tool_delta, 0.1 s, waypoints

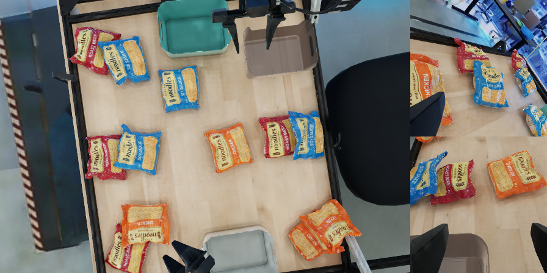R 112 614 228, 12 58 -81, -99 6 -10, 63. L -78 625 -260, -71 28 65, 34 -67 66, 80. Camera 799, 0 100 2, 100 0 0

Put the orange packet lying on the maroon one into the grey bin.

R497483502500490500499 L501493503505498491500
